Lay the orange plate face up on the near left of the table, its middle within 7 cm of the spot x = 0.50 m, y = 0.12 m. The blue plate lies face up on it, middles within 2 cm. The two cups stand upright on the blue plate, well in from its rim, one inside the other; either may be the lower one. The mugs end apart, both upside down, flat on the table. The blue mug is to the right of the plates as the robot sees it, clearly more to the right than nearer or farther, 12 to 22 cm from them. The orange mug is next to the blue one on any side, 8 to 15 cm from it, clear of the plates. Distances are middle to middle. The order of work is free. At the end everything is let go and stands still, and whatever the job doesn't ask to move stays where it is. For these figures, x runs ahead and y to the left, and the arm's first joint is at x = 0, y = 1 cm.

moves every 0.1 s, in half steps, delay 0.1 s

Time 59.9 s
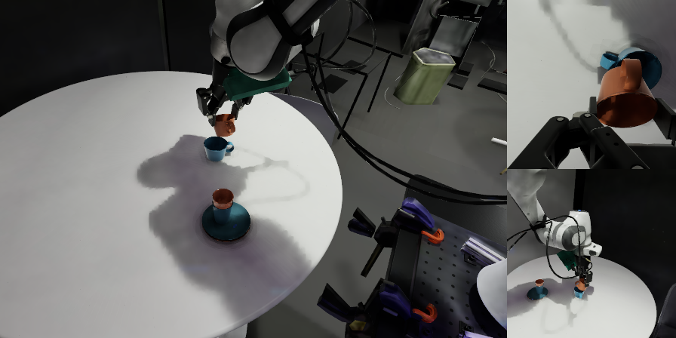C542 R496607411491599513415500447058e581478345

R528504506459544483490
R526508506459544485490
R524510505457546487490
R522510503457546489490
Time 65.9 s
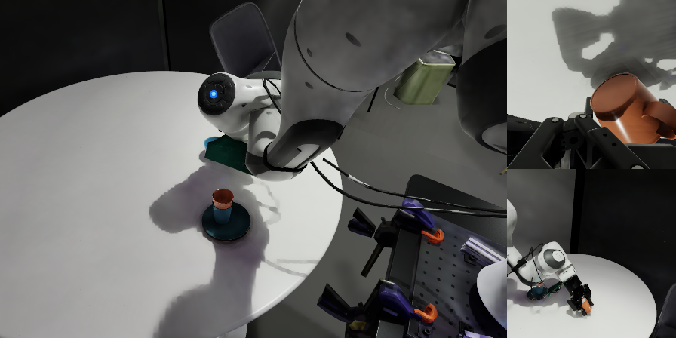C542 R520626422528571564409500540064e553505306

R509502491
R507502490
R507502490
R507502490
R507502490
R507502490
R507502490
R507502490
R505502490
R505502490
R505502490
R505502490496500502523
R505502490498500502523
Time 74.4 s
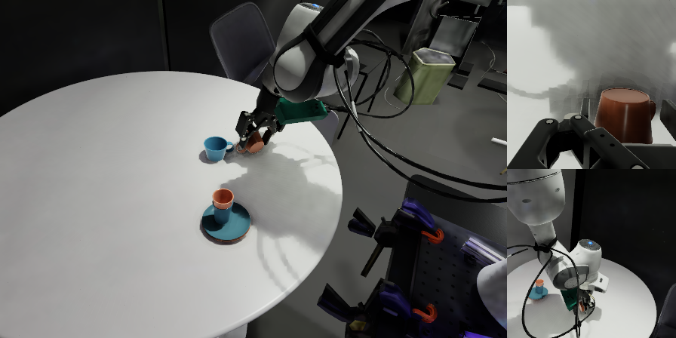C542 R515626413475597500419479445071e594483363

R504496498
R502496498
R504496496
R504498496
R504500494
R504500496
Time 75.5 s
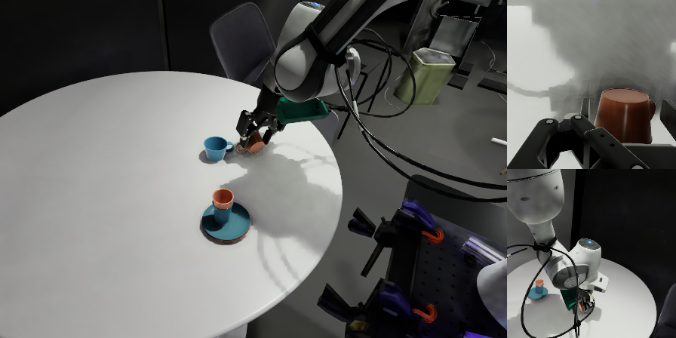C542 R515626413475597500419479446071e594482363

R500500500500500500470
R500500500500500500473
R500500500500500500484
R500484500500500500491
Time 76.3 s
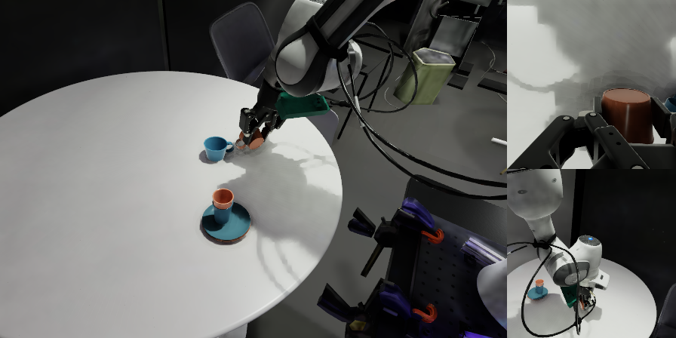C542 R515622414475597501418480446050e595480361

R505466490498538500490
R505490488498546500490
R503504488498550500490
R500510494500552502490
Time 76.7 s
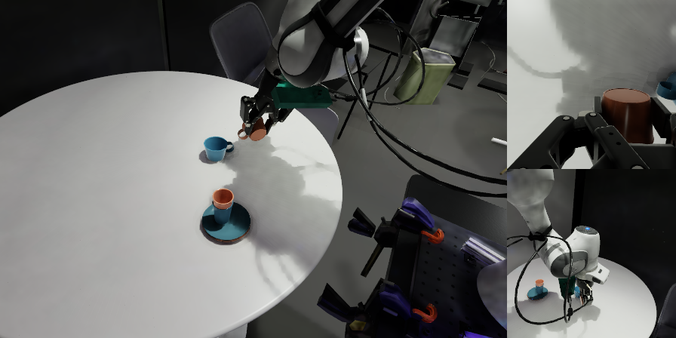C542 R516616413477597505410481461050e595476355

R498512498500554504490
R498512500502556504490
R500510500502556504490
R498510500502554504490
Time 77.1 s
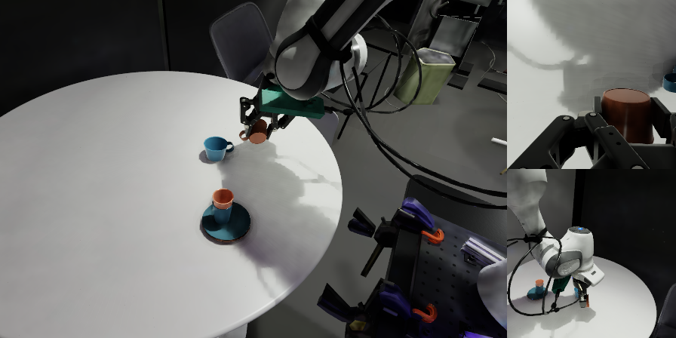C542 R516618412480597511403482487050e590476350

R498510500502554504490
R498510500502554504490
R500512502502554504490
R500516502502554504490
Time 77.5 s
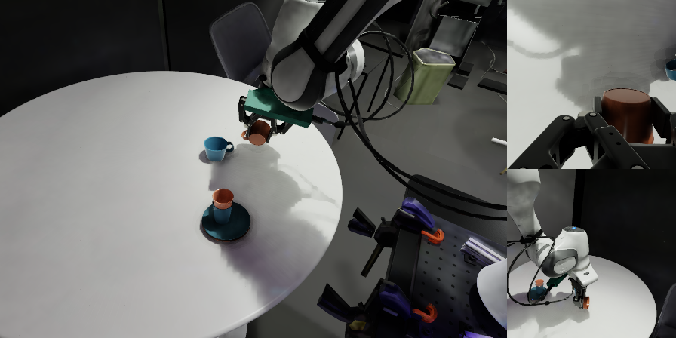C542 R517618412484597516403482514050e584476344

R500520502502554504490
R500524502502554504490
R500528504502554502490
R500530504500554502490
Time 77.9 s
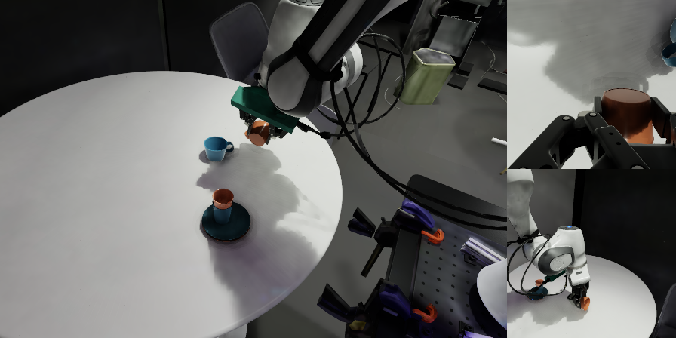C542 R518618412488597521411480540050e580476338

R500530504500554500490
R498530506500554500490
R496530508500552498490
R493534510500546498490
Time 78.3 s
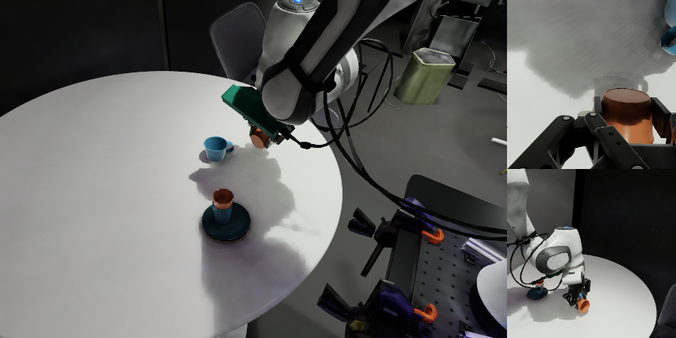C542 R519620411494597524425479563050e576478333

R491536511500538498490
R491540513500524500490
R491540513500514500490
R491536513500506498490
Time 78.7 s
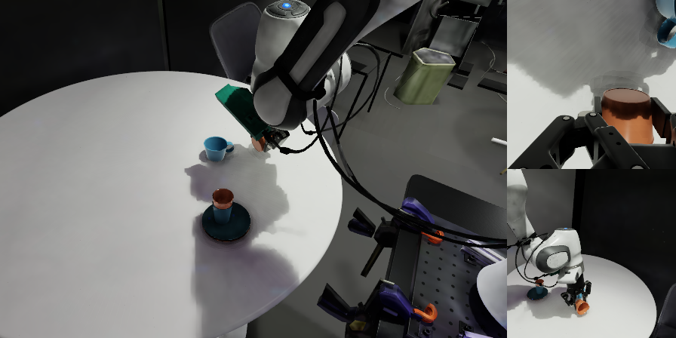C542 R519622410498597525438480576050e572480330

R489530513
R487524513
R487522511
R489520511
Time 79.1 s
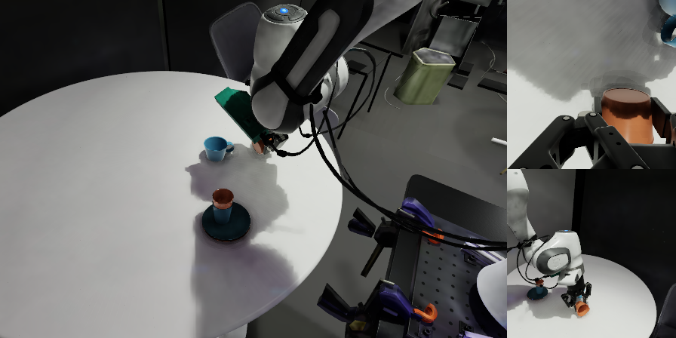C542 R519624411499597525439480577050e570481330

R489520509500502500523
R492518507500500500523
R494512506505502490522
R498504504509504479513
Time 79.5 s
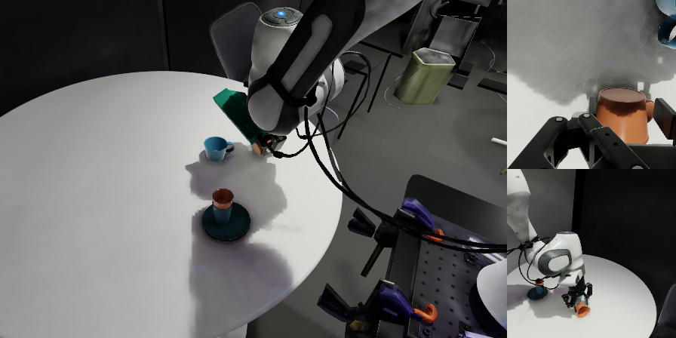C542 R519625412499597525440480577064e569483329

R500496502518506469500
R498490502524508461500
R500490504529508458500
R503492510531510454500
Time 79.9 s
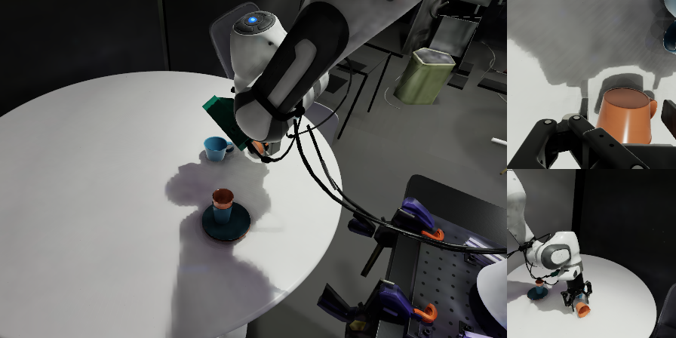C542 R518625411514594531440484578073e563488321

R507496516531510452500
R509498523531510452500
R509500525531508456500
R508500527529506458500
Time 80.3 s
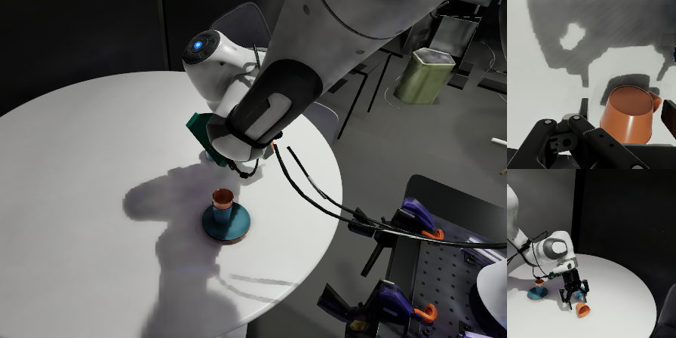C542 R518624409536584540440488579073e556498310

R508500527522504471500
R506498526515502483500
R509494525509500491500
R511490521506502494500
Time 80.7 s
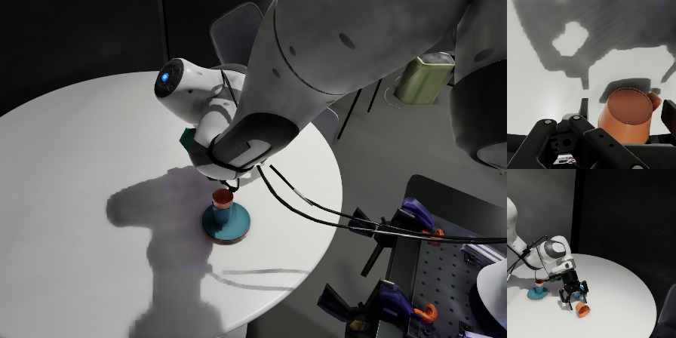C542 R518626410548574547440489579073e552508306

R511486517
R507490510
R504496504
R502502500
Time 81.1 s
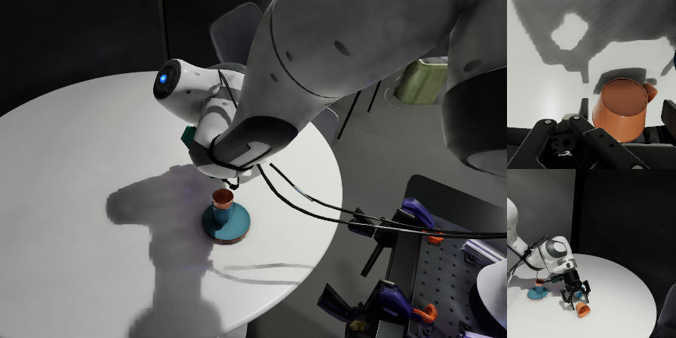C542 R519624412550572549440488579073e551509306

R502504498
R500504496
R498504494
R498504494
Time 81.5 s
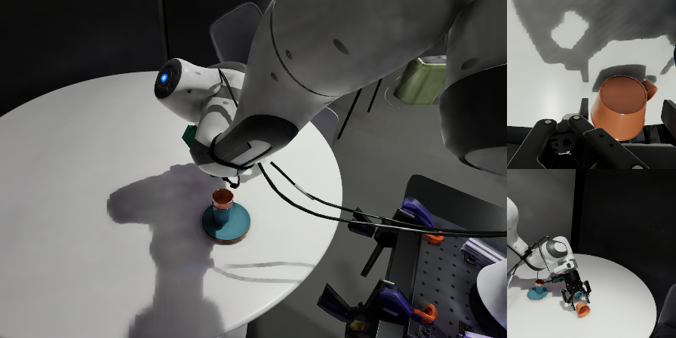C542 R520624413550571549440488579073e551509306

R498502494
R498500496
hold
hold
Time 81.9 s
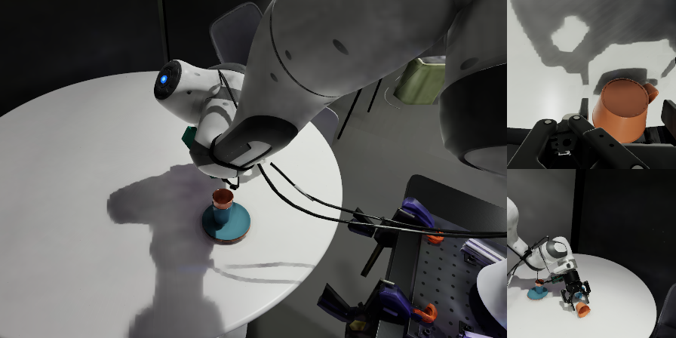C542 R519624413550572549440488579073e551509306

hold
hold
hold
hold
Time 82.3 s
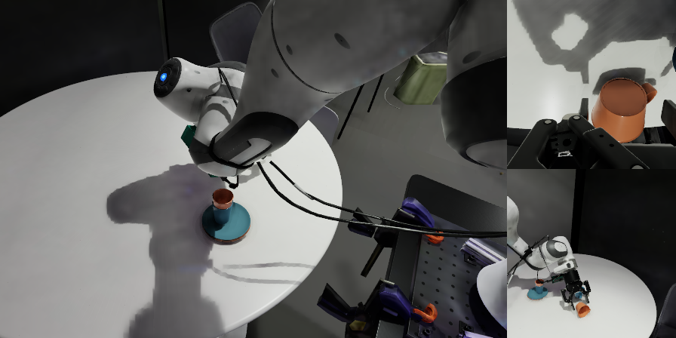C542 R519624412550572548440488579073e551509307

hold
R504502498
R504502500500500500468
R504500500500500500468
R504500500500500500472
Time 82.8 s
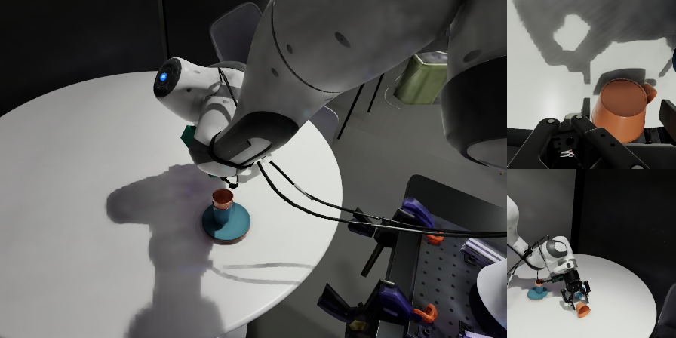C542 R519624412549572548440488579065e551509307

R504500500500500500482
R502500500500498500491
R502500500500498500494
R498486500491500509494
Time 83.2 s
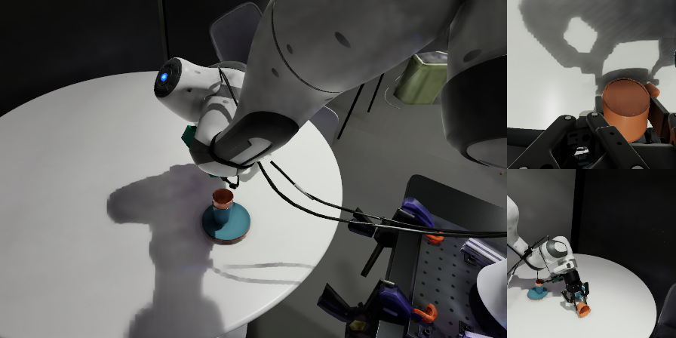C542 R519624412550572548440488579048e552508307

R494470502485500519494
R488468505474502530490
R486470507465502540490
R484480507461504546490
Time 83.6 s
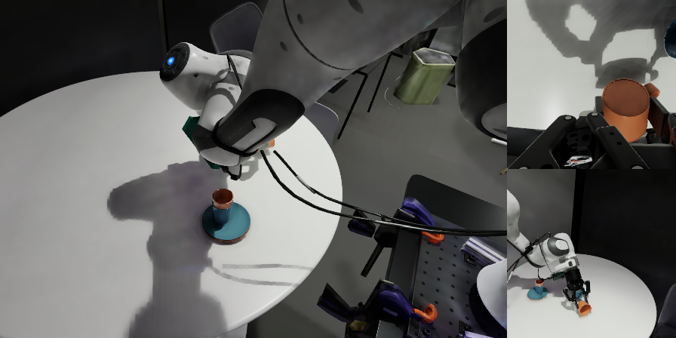C542 R519621413545578544442488581048e554503310

R482486507461506548490
R482490503463506550490
R480494503463506550490
R480496501465506548490
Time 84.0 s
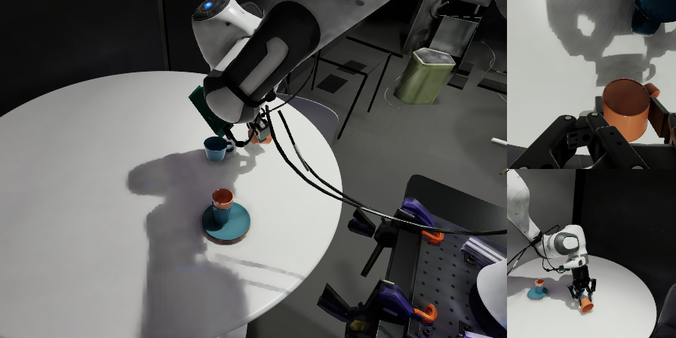C542 R517619416528592527448490585048e560492321

R480496503467506548490
R482498505471506548490
R484500507471508548490
R488504507473508548490
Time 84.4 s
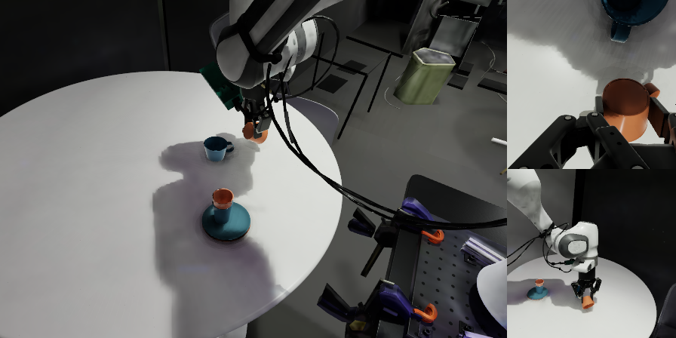C542 R514617417506599510454493589048e568485333

R489506509475508549490
R489510511477510549490
R491512511477510549490
R493516512477512549490
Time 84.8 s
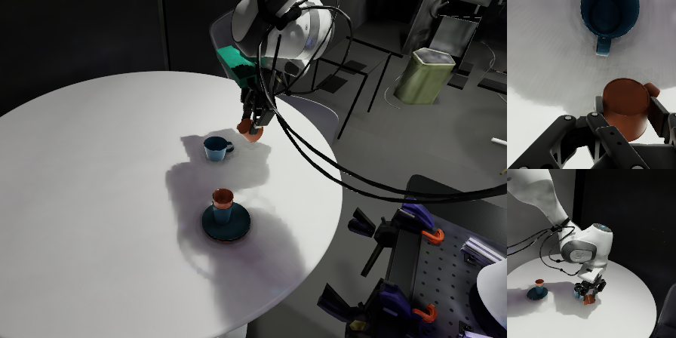C542 R511616418481598496460495591048e576482343

R495518514479512549490
R495522514479512547490
R495524512479512547490
R495528510479512547490
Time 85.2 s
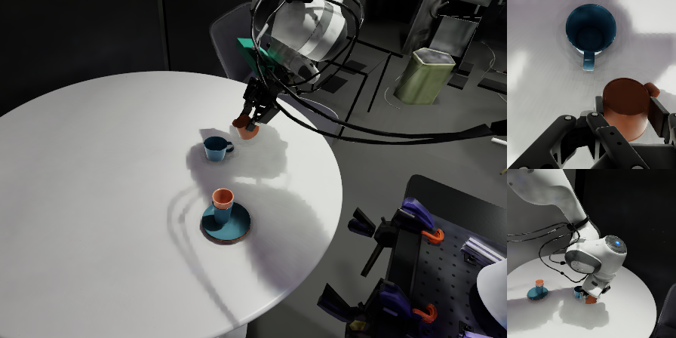C542 R509615421456589488466496594048e583482352

R493532512479514549490
R493540514479514549490
R493544516479514549490
R493552518481514545490
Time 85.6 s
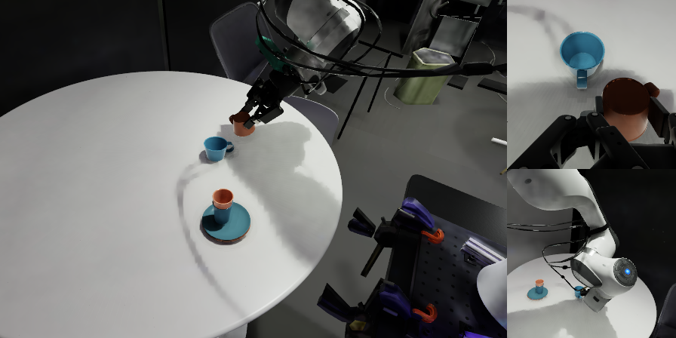C542 R507613422434574483472498596048e590483360

R491556519483512541490
R493558518488510529490
R493560514493508520490
R493560512495508514490
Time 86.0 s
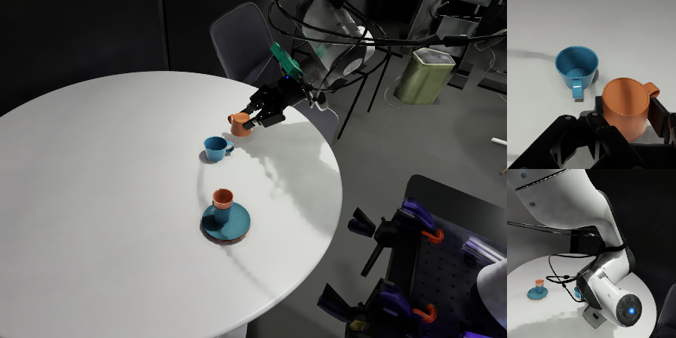C542 R506615423421558481476499597048e594487367

R494560508495506512490
R498562508495506510490
R502558508496506508490
R505554510496506504490
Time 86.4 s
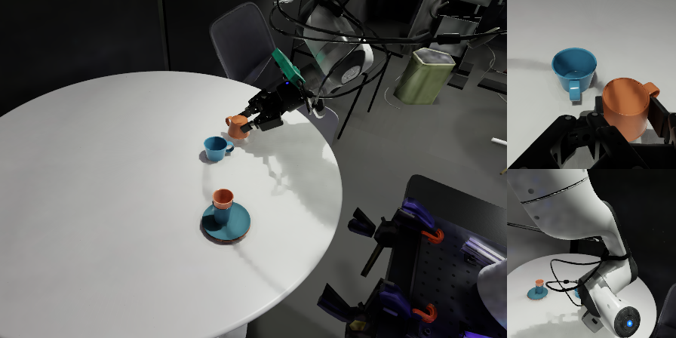C542 R505617423418553481476499597048e594490370

R505550508496506502490
R504546508496506502490
R504544506496506500490
R506546506496506500490
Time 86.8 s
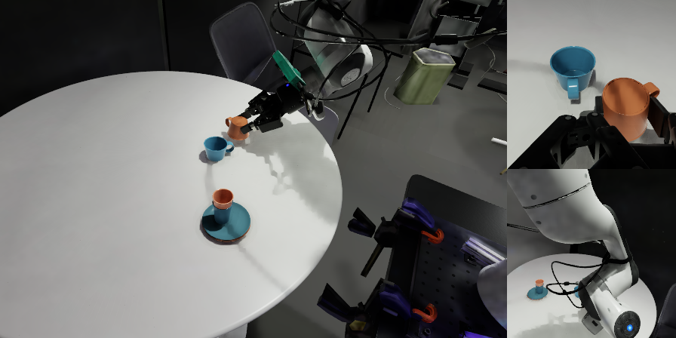C542 R505618423417552481477499597048e594492371

R506544504
R506534504
R506520506
R502506506
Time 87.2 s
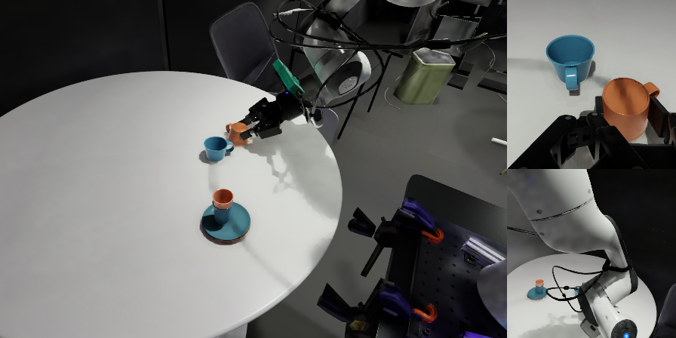C542 R505623423416551481479501598048e594495372

R504502502
R504502498
R502502496
R502502496
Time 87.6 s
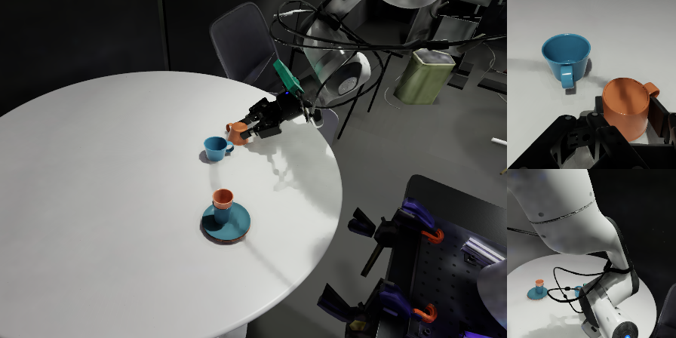C542 R505623424416551482479501598048e594496373

R502502496
R502502496
R502502496
R502502496
R502502496
R502502496
R502502496
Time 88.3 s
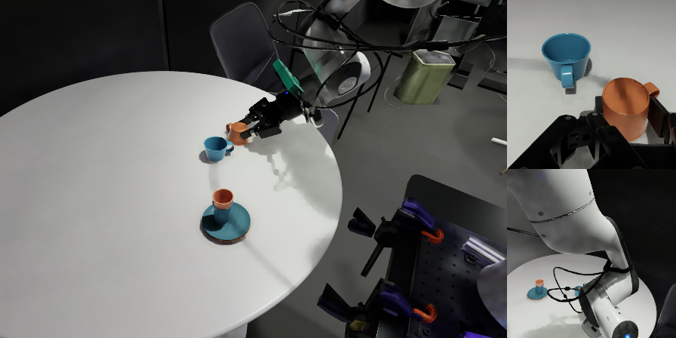C542 R505624424416551482479500598048e593495373

R502502496
R502506496
R502510496
R502510496500500500523
R502510496500500500523
R502496496500500498523
